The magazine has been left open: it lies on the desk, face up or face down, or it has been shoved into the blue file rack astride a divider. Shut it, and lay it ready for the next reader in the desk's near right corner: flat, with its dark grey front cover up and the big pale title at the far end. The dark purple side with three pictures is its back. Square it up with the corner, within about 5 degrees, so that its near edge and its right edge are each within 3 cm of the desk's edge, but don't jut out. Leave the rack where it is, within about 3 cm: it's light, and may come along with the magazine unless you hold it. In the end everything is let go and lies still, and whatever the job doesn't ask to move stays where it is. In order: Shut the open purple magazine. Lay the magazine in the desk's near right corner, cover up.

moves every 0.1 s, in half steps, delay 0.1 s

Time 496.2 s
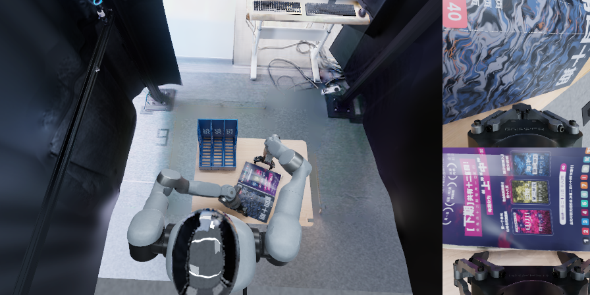C570 R570869349492598480406499535103e581723312 L543868267546581464577443471000e431757299

R496500479
R496500479496500502500
R496500476
R496502476
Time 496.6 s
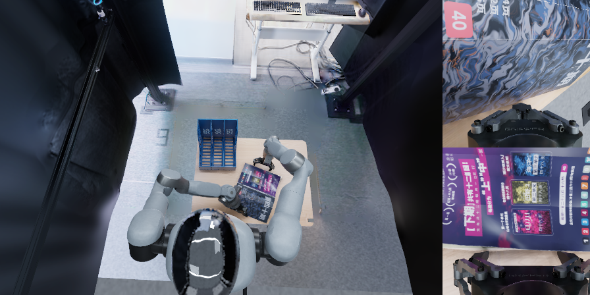C570 R569869346491597478406499535103e582722312 L543868267546581464577443471000e431757299

R495502478494500501500
R496500479
R500500487
R499500489
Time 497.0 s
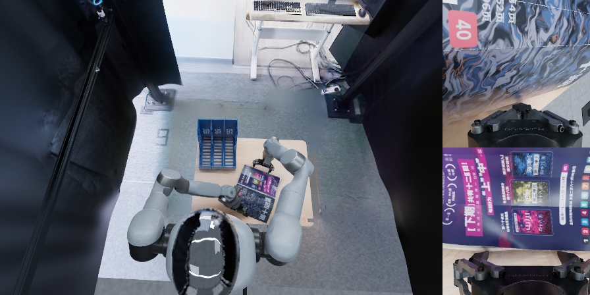C570 R568869343491597477406500535103e582722312 L543868267546581464577443471000e431757299

R501500493
R502502494
R502502494
R502502494
R501500496
R501500496
R501500496
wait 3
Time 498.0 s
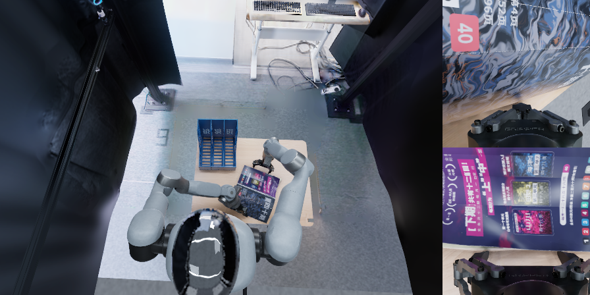C570 R568869342491597476406500535103e582721312 L543868267546581464577443471000e431757299

hold
R496500486
R492498475496500502500
R483498458492500504500
R479498449492500504500
R477500445492500504500
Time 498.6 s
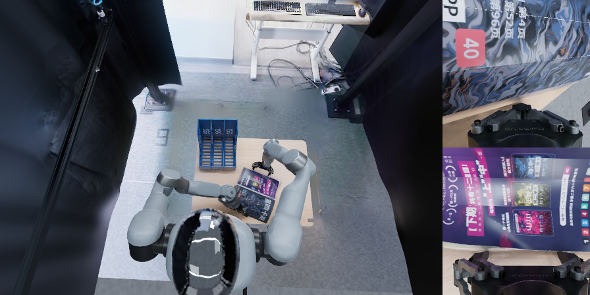C570 R566869337490596473406500535103e584720311 L543868267546581464577443471000e431757299

R477500445492500504500
R476500444492500504500
R474500440489500504500
R474502437489498504500
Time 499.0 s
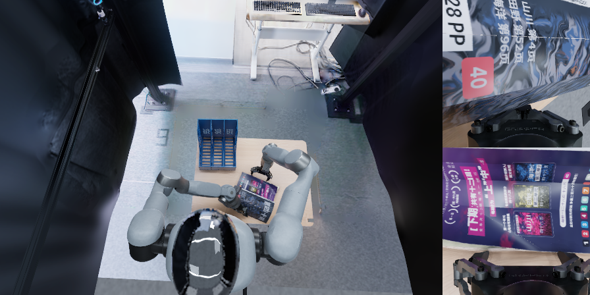C570 R563869327488594468406500535103e586719311 L543868267546581464577443471000e431757299

R473502439492498504500
R480502455
R480502455495500503500
R481502456
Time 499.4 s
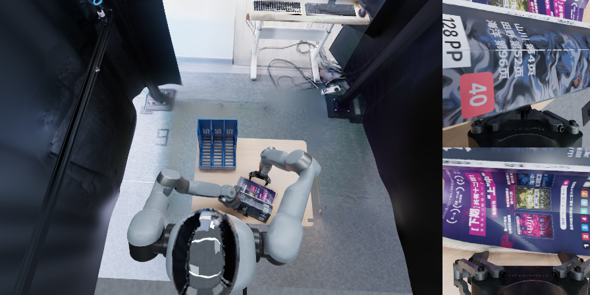C570 R560868319487593465406500535103e587718310 L543868267546581464577443471000e431757299

R481502454493500502500
R485502465493498502500
R486502473
R486502473
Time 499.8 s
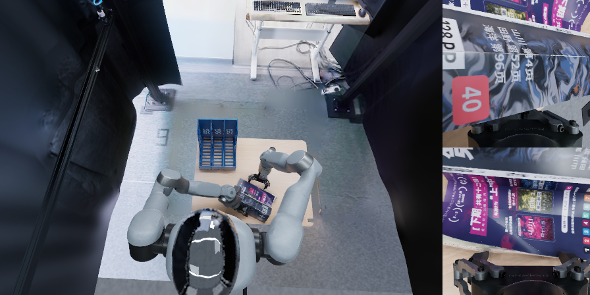C570 R558868314486592463406500535103e588718310 L543868267546581464577443471000e431757299

R484502472
R484502472495500503500
R486502470
R486502473
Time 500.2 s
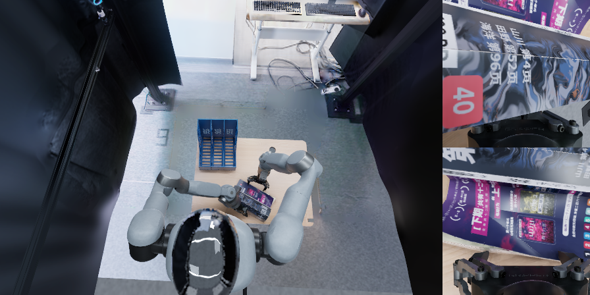C570 R557868311486591462406500535103e589717310 L543868267546581464577443471000e431757299

R488502477
R491502482
R493502486
R495502491
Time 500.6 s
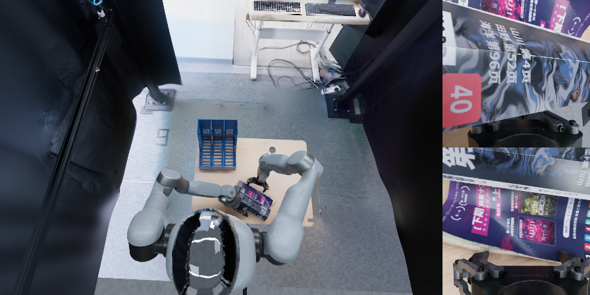C570 R556868309485591462406500535103e589717309 L543868267546581464577443471000e431757299

R494502492
R495502493
R495502493
R495502493
R495502493
R497500497
R498498499
R502496507
R506496515
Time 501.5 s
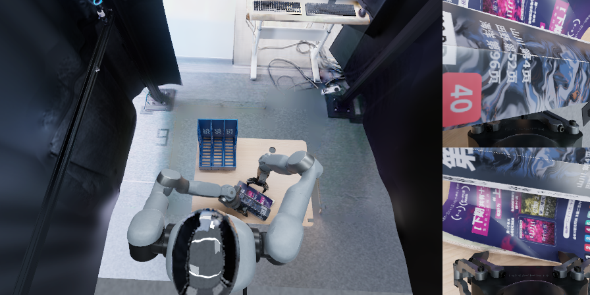C570 R556868308485591461406500535103e589717309 L543868267546581464577443471000e431757299

R508498519
R508500522
R507500523
R507500526
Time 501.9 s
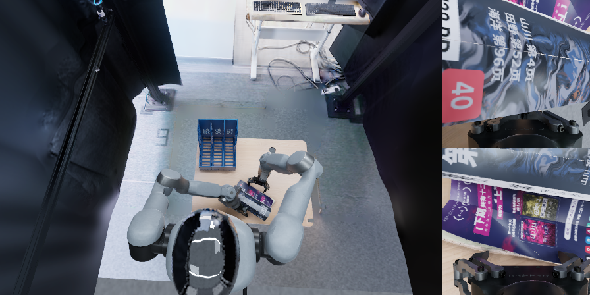C570 R557868309485590460406500535103e589718309 L543868267546581464577443471000e431757299

R507500526
R507500526
R502500523
R500500518
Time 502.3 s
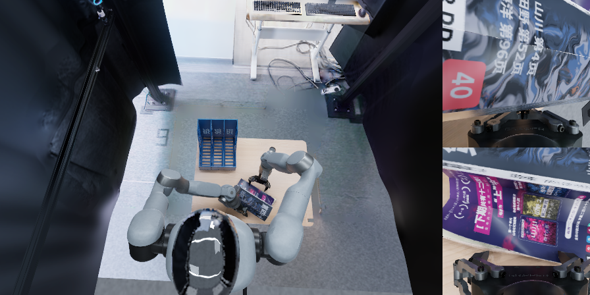C570 R559868311485590460406500535103e589718309 L543868267546581464577443471000e431757299

R499498514
R497498513
R497498513
R498498512
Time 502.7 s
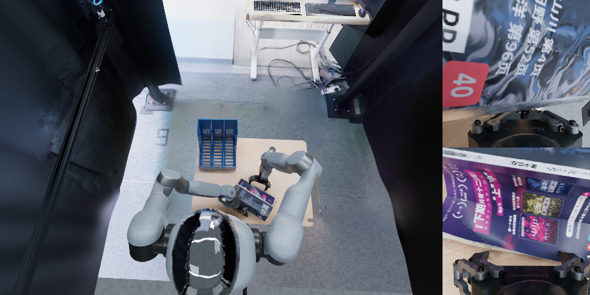C570 R559868312485590460406500535103e589718310 L543868267546581464577443471000e431757299

R498498509
R499500504
hold
hold
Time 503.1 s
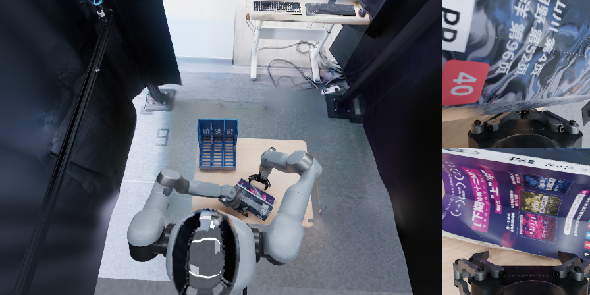C570 R559868313485591461406500535103e588718310 L543868267546581464577443471000e431757299

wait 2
R503490505495506496461
R505480509492514491461
R510470519489522486470
R514464521486528483489
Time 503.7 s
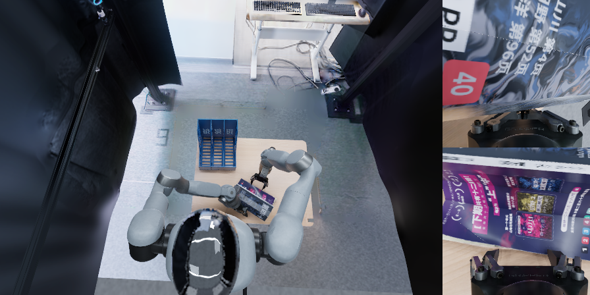C570 R559865314486589458410506542070e588717310 L543868267546581464577443471000e431757299

R517462524487528481500
R517462524488528483500
R512462520488528483500e509498495
R510464516487528481500e511504493
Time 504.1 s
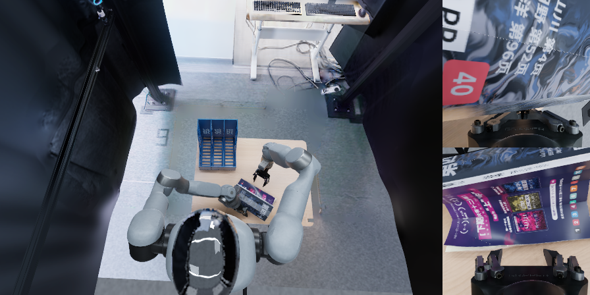C570 R562857317488586451422522559064e586715312 L543868267546581464577443471000e431757299

R502464507486530483500
R504466501486530483500
R503466497486530483500
R501464496486530483500
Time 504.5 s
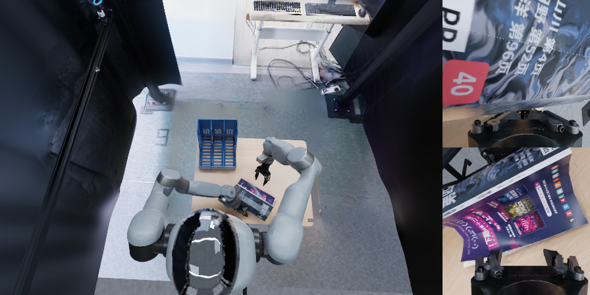C570 R562850318487582445440538571064e588715311 L543868267546581464577443471000e431757299

R499464492486530483500
R498464490487530481500
R497464487486528483500
R494464485484528485500
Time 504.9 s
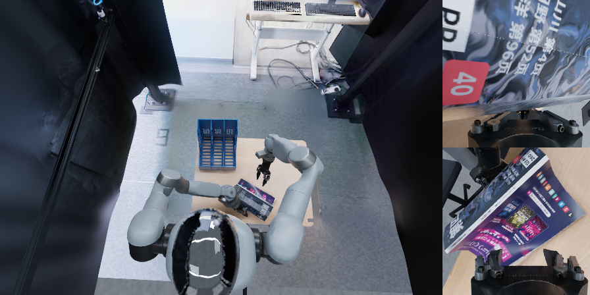C570 R561843317485578440463552577064e589713311 L543868267546581464577443471000e431757299

R494466485486530483500
R494466485486528483500
R494468482486528483500
R494470482486530483500
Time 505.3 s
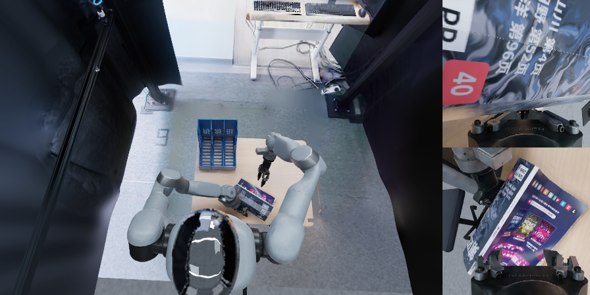C570 R559836314481574435487563576064e590710311 L543868267546581464577443471000e431757299

R495474478483530483500
R495480475483528483500e502486501
R493494468486526483500e502492501
R494504467487522484500
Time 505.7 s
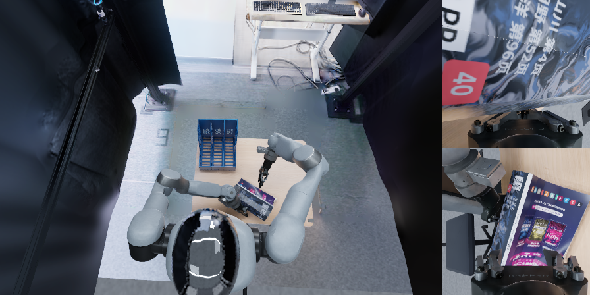C570 R557831311475569432512572569064e592708311 L543868267546581464577443471000e431757299

R491506470490518490500
R496508473494514492500
R496506476492510494500
R496506479494508495500e493500505
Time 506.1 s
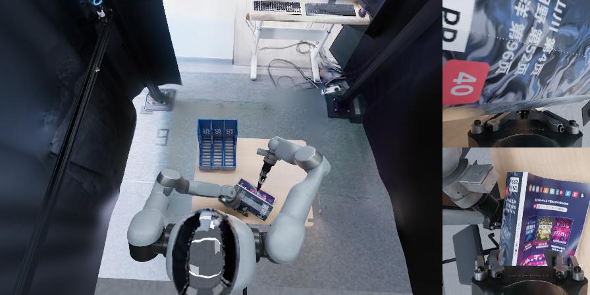C570 R555832306472567432526574562064e593708310 L543868267546581464577443471000e431757299

R498508480494508495500e492498506
R500506482495508493500
R497506485495508493500
R498504483495506496500
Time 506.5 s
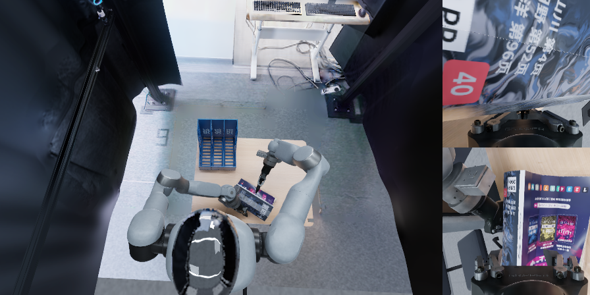C570 R554834303470566431532575558064e592708310 L543868267546581464577443471000e431757299

R502504488
R502502491e493496505
R502500494e493496505
R504500495
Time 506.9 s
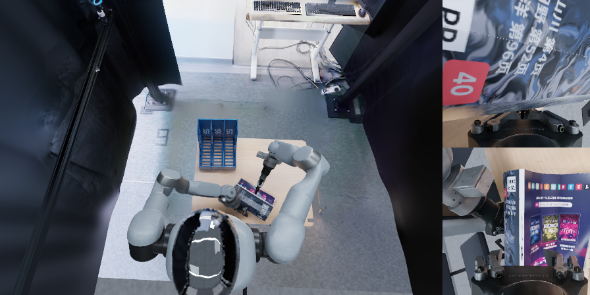C570 R553834302469566431535575556064e592708310 L543868267546581464577443471000e431757299

hold
hold
hold
hold
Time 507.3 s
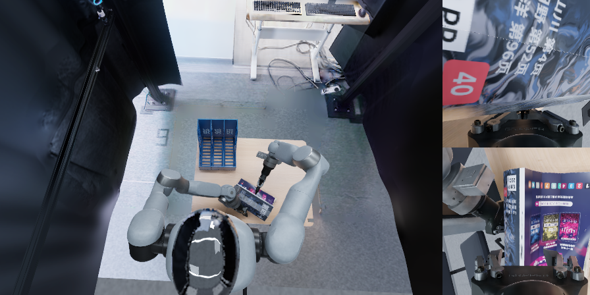C570 R554834301469566431535575556064e591708311 L543868267546581464577443471000e431757299

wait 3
R493512486
R489522476
R487524469
R489518478
R491514485
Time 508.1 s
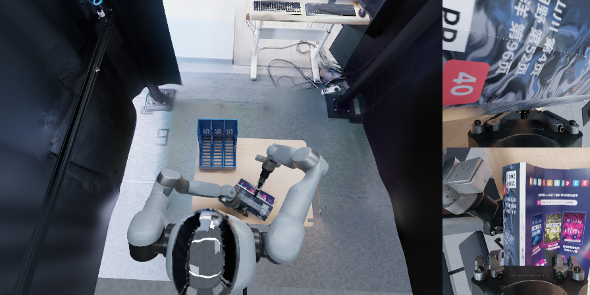C570 R552838297470566431535575556064e591710310 L543868267546581464577443471000e431757299

R492512488e488502505
R492510488e485500509
R497510487
R498508490
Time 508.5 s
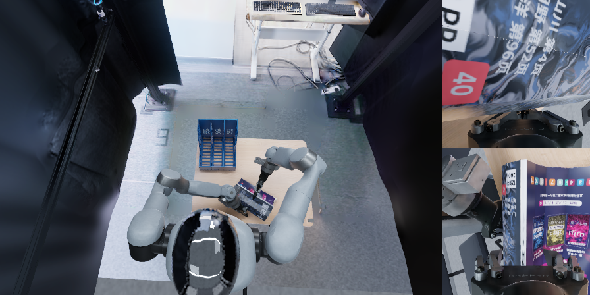C570 R551841295469565431535575556064e590711311 L543868267546581464577443471000e431757299

R495510488
R495510488
R495504493
hold
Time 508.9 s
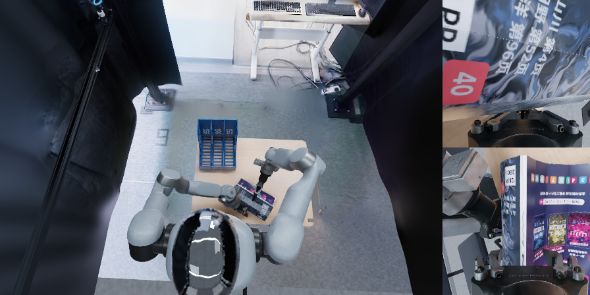C570 R550842293470566431535575556064e590712311 L543868267546581464577443471000e431757299

hold
hold
hold
R499500502500500500460
R499500502500500500460
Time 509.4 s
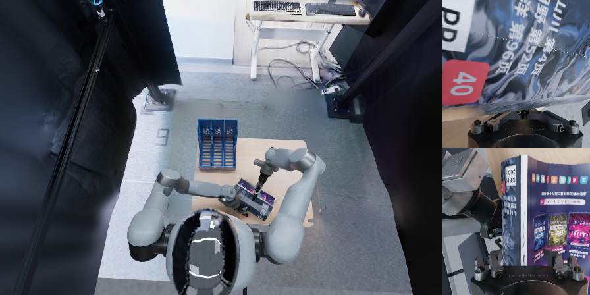C570 R550842293470565431535575556059e589712311 L543868267546581464577443471000e430757299

R499498502500500500460 L486476511
R502498501500500500463 L472452521
R503496503500500500472 L470434527
R503498503501500498485 L489448507
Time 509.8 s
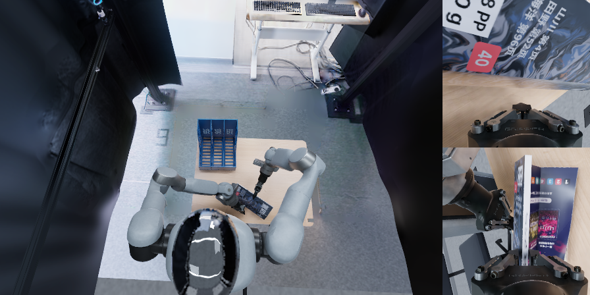C570 R549842292469565430534576555011e589712311 L538864271546582465578444472000e426754301

R506494505504500498493e496480507 L485450506
R506486505504500498493e499472507 L474442513
R508480506504500498493 L467436525
R506486502 L484454510
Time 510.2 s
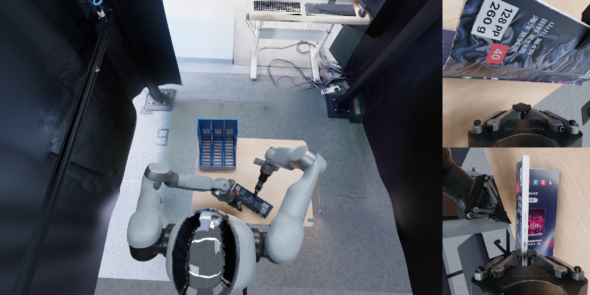C570 R550840293470567432535574557008e589708312 L532854275546582465578444472000e418748304

R507482504503500497493 L477460507e475462521
R508474506504500495493 L461454512e464450525
R509468508505500497493 L451450525
R506478502e498466506 L472464506
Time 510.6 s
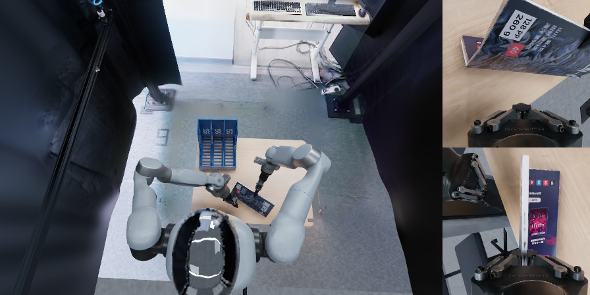C570 R550836295471569434537572559008e591703312 L525846280546582465578444472000e410740308

R506466505505500497493e499452504 L458458510
R511448512508498494493 L431442521e435434506
R510444513507500495493 L427444533e435426506
R508454506505500497493 L444450518
